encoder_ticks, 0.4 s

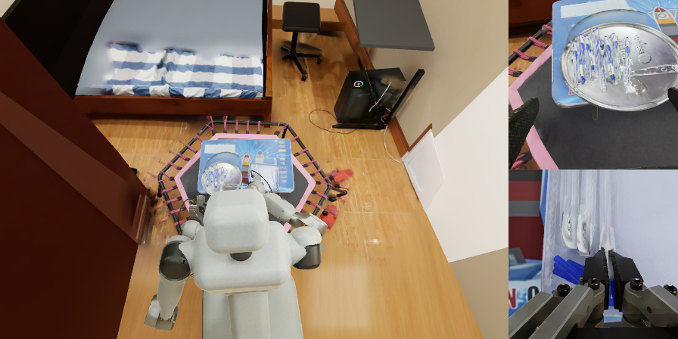R joints -38 71 -24 77 77 -23 57, 543 -88 12, 51 -7 -86, -14 -99 0, 7. L joints 91 -70 -24 -115 -16 25 -5, 424 211 143, 81 -10 -57, -13 -99 -1, 100. Camera -175 -33 1535, 47 -3 -88, -6 -100 0
1619,2859,1775,2924,2925,1784,2696,7,3085,1249,1779,737,1862,2335,1987,100

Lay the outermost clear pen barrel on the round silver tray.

1624,2856,1785,2980,2948,1758,2750,3,3085,1249,1779,737,1862,2335,1987,100
